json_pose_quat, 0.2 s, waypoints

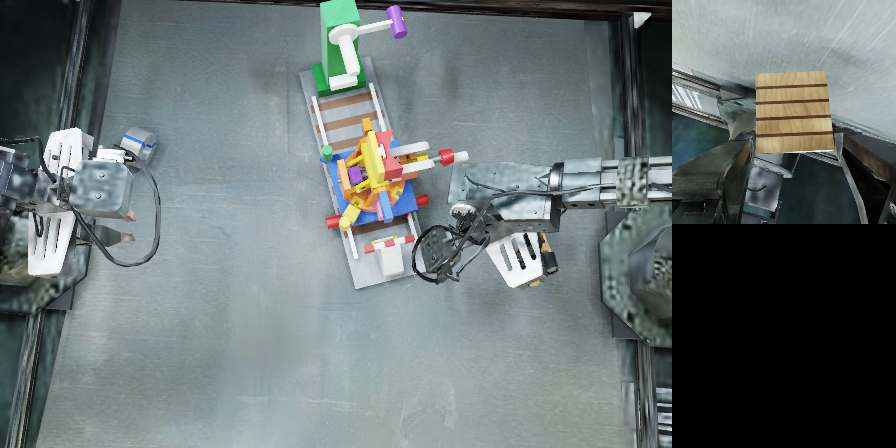R 10 -263 101, -12 -59 -80, 93 22 -29, 53. L -15 252 220, -1 -48 -87, 100 1 -2, 16. Camera -184 7 948, 25 1 -97, 5 -100 1
{"right": {"position": [0.010, -0.263, 0.101], "rotation": [0.133, 0.556, 0.769, -0.288], "gripper": 0.053}, "left": {"position": [-0.015, 0.252, 0.220], "rotation": [0.172, 0.680, 0.689, -0.182], "gripper": 0.016}}

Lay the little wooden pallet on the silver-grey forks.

{"right": {"position": [0.010, -0.265, 0.106], "rotation": [0.036, 0.559, 0.776, -0.290], "gripper": 0.012}, "left": {"position": [-0.015, 0.253, 0.220], "rotation": [0.171, 0.681, 0.688, -0.182]}}
